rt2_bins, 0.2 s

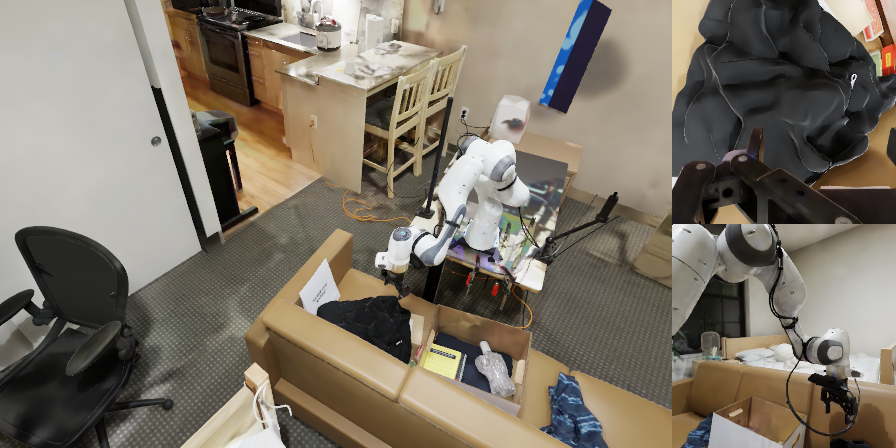R 537 -251 359, -2 0 -100, 45 89 -1, 88. Camera 1578 46 1680, -65 -36 -66, -48 87 0

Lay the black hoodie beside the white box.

0 134 117 117 127 127 126 0
